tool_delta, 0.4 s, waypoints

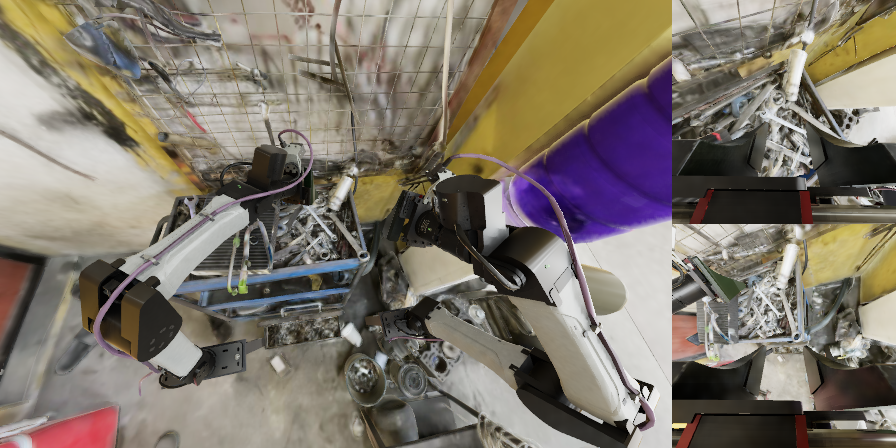R 171 431 200, -28 69 66, 94 34 4, 59. L -44 555 360, 49 61 63, 87 -33 -36, 61. Camera 731, 8 90 42, 100 -8 0

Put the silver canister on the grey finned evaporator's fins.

R516550499489485481501 L510530553513512523501
